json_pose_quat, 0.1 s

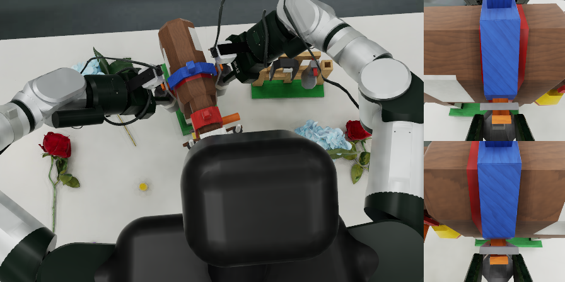R 444 -41 228, -16 66 -73, 97 24 0, 31. L 402 122 226, 20 -75 -63, -97 -25 0, 31. Camera 60 26 1192, 22 -2 -98, -8 -100 0
{"right": {"position": [0.444, -0.041, 0.228], "rotation": [0.287, -0.573, -0.734, -0.227], "gripper": 0.031}, "left": {"position": [0.402, 0.122, 0.226], "rotation": [0.264, 0.715, -0.551, 0.341], "gripper": 0.031}}

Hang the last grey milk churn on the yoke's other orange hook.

{"right": {"position": [0.443, -0.040, 0.226], "rotation": [0.288, -0.573, -0.734, -0.226], "gripper": 0.000}, "left": {"rotation": [0.264, 0.714, -0.551, 0.341], "gripper": 0.000}}
